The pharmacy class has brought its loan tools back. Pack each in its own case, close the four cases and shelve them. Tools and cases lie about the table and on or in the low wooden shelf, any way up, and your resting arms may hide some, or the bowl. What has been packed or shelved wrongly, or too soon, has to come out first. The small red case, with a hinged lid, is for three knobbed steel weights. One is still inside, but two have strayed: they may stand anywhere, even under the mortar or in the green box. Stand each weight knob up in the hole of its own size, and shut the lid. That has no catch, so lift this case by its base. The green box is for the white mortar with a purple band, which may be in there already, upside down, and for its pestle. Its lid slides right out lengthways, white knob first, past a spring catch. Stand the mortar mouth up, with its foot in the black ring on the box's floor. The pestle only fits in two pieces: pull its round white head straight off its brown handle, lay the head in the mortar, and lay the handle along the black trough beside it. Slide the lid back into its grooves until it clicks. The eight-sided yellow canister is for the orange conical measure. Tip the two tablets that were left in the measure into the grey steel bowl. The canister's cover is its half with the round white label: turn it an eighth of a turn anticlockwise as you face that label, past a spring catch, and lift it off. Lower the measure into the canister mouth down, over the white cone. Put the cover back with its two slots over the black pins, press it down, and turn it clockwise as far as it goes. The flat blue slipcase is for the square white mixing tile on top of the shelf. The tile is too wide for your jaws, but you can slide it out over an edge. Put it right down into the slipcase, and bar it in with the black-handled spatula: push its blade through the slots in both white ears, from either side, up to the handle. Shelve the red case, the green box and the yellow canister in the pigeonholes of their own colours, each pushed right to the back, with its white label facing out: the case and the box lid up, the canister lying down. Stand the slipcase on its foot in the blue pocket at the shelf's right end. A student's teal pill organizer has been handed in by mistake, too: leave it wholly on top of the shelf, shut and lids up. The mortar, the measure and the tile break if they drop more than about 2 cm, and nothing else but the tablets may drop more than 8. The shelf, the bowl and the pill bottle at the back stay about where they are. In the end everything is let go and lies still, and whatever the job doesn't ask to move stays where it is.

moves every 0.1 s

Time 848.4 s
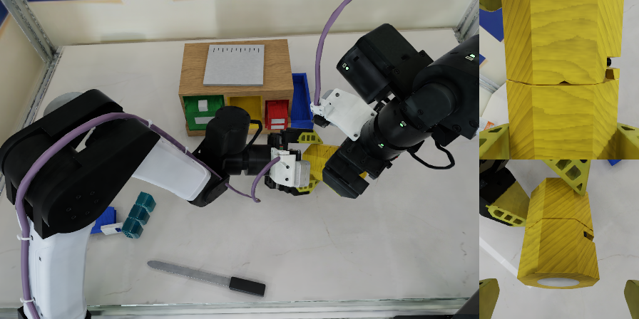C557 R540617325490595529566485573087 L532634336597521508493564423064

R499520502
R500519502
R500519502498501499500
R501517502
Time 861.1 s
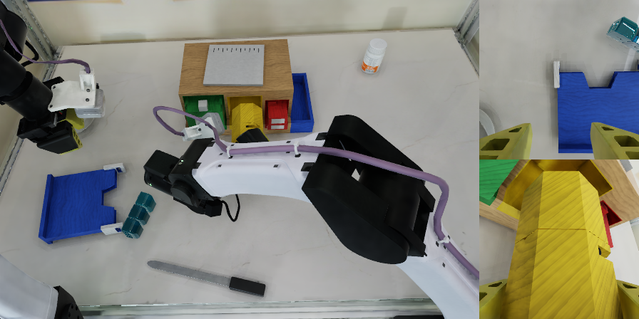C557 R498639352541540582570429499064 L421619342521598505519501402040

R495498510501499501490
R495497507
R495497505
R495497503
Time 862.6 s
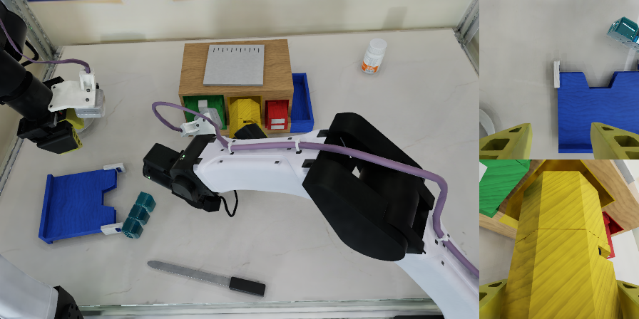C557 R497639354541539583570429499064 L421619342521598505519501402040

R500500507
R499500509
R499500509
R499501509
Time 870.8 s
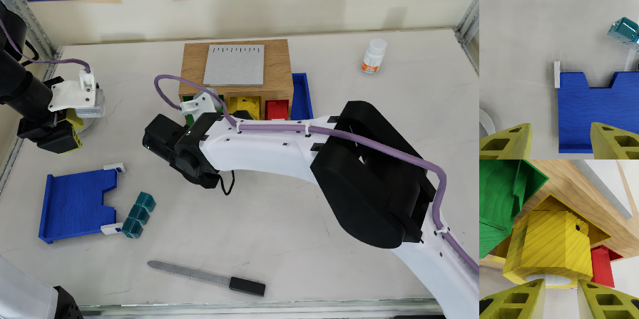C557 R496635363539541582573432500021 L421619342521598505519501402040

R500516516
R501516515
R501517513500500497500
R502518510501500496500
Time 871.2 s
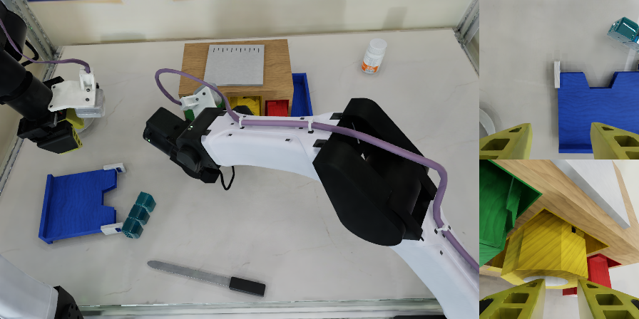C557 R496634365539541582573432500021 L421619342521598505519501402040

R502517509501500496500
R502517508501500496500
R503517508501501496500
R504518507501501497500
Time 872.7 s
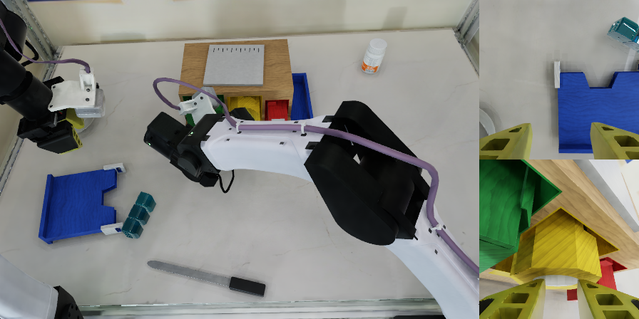C557 R496637366540538584570429499021 L421619342521598505519501402040

R503497480501500498500
R504496473
R502490473
R498482473
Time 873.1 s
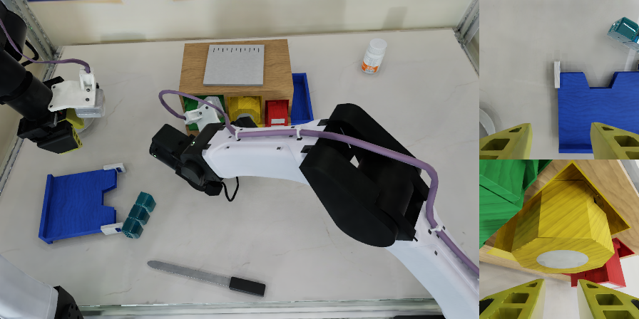C557 R498641363541538583569428499021 L421619342521598505519501402040

R497476474
R499473476
R500471478
R501470479
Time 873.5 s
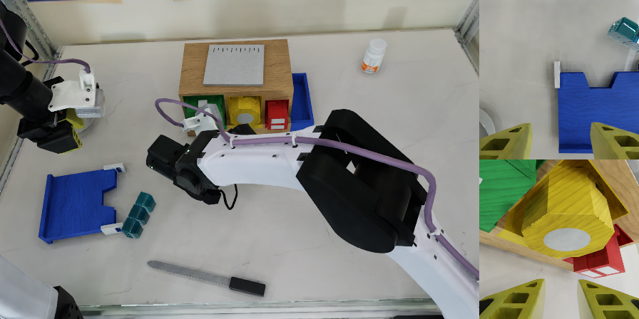C557 R497641359541538583569428499021 L421619342521598505519501402040

R499468481
R498466482
R497465485501499502500
R495463487501499503500
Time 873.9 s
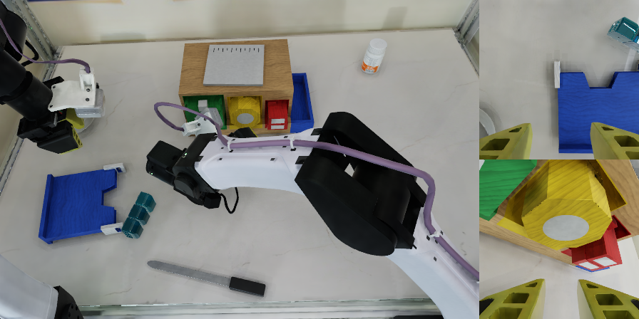C557 R498641357542538582568426499021 L421619342521598505519501402040

R494463488501499504500
R494464489501498504500
R495466489501498503500
R495467488501498503500
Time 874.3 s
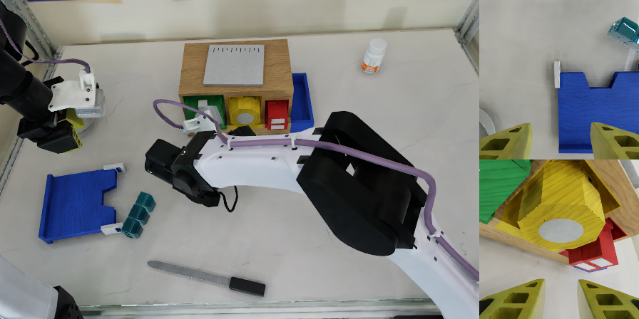C557 R498640357542538582568427499021 L421619342521598505519501402040

R495468488501498503500
R496471490501498503500
R498479493
R501490497
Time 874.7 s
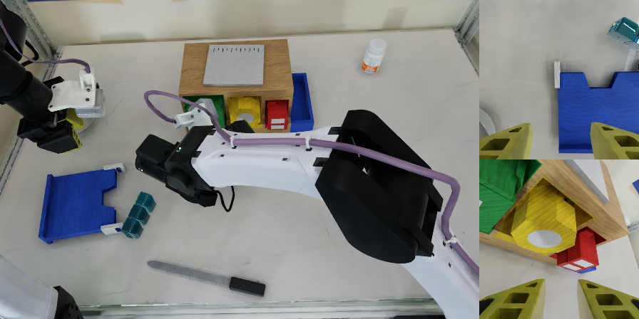C557 R496632354539538584571430499021 L421619342521598505519501402040

R503500500
R502505500
R502505500
R501505501
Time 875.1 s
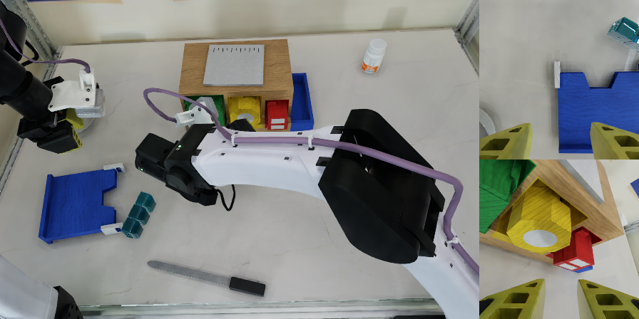C557 R496631354539538584571429499021 L421619342521598505519501402040

R500504501
R500504501
R500504501
R500504501
R500504500
R500504500
R500504500
R500504500
R500504500
R500503500
R500503500
R500503500
R500503500
R500503500 L506513503
R500503500 L511524507
R500503500 L511525506
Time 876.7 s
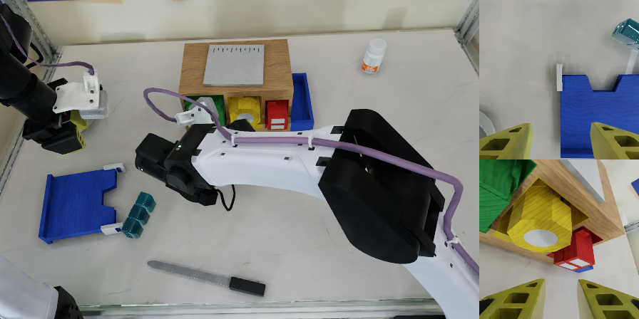C557 R496631354539538584571429499021 L423622343521598506519502402040

R500503500 L510528505500500500486
R500503500 L506527506500499500486
R500502500 L505527505500499500492
L505520505
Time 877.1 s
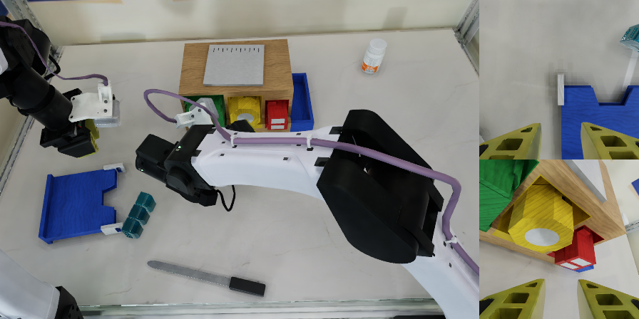C557 R496631354539538584570429499021 L424629344521598505519501402027

L504518503
L504517501
L504517499
L504515499
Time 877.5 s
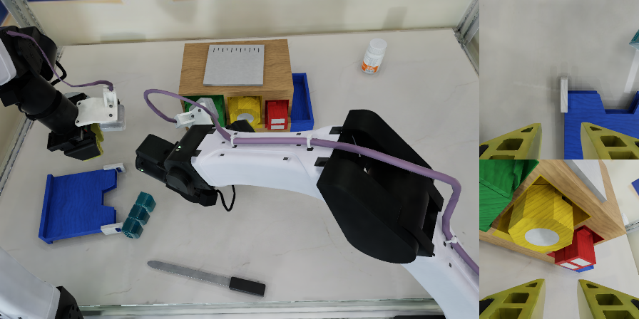C557 R496631354539538584570429499021 L425632345521598506520502402026

L503514499499501500500
L502514498
L503512497
L503513497
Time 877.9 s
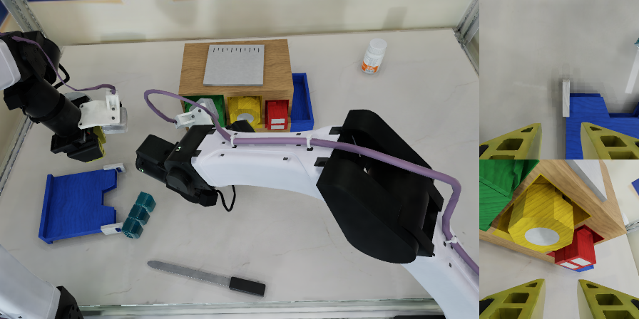C557 R496632354540538584570429499021 L425635346521598507520502402026

L503514497498502500500
L503513496
L503511495
L503508495
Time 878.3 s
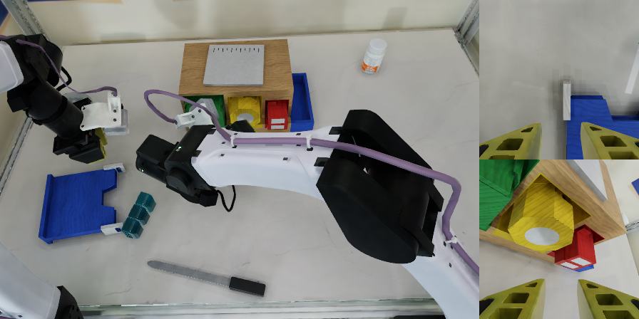C557 R496632354540538584570429499021 L425636346521598506520502402026

L503507495
L503507495
L503506495
L502505496
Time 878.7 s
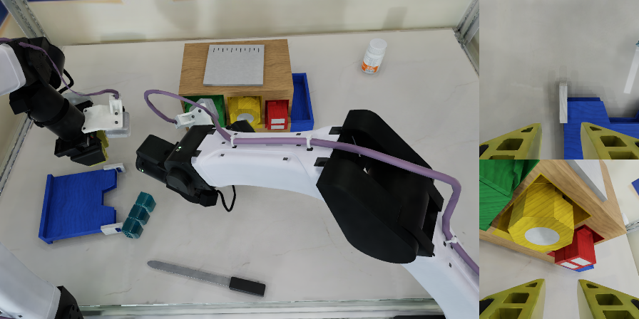C557 R496632354540538584570429499021 L425637345521598505519501402026

L501503498
L500502499
hold
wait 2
L503507501
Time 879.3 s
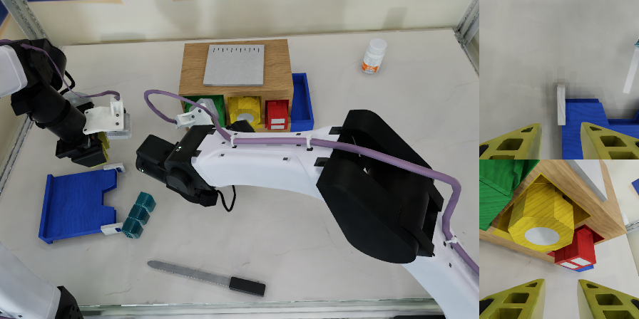C557 R496632354540538584570429499021 L426638345521598505519501402026

L505514503
L507519503501501500500
L506520504
L504513505
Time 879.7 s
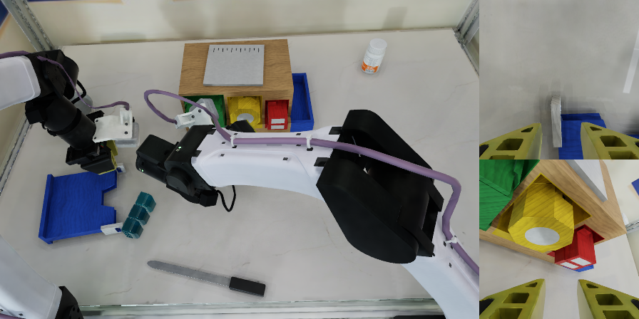C557 R496632354540538584570429499021 L428644344522598503516500401026

L503511506
L502510506
L502509504
L501509503
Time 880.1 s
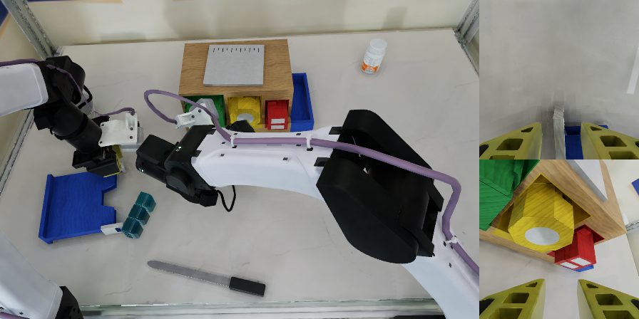C557 R496632354540538584570429499021 L429648345521598504515501401026

L501508503500498500500
L501507503
L502507502
L502507501
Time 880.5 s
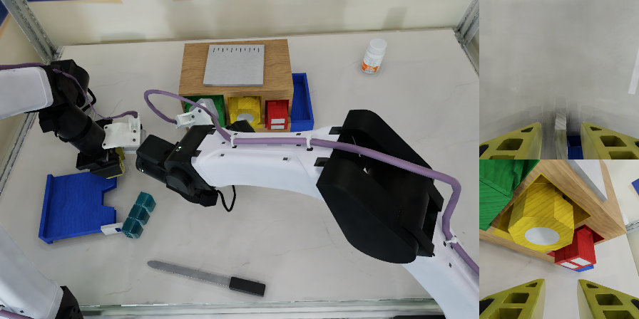C557 R496632354540538584570429499021 L429650346521598504514501401026

L501507500
L500504501500497500500
L500502502500497500500
L500500502500497500500
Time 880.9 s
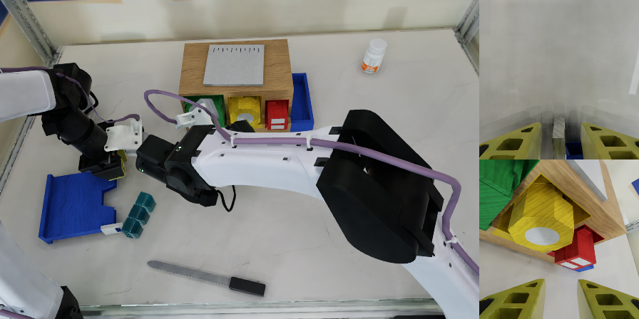C557 R496632354540538584570429499021 L430651345521598504514501401026

L500500501499497500500
L499500501499497500500
L499500501499497500500
hold
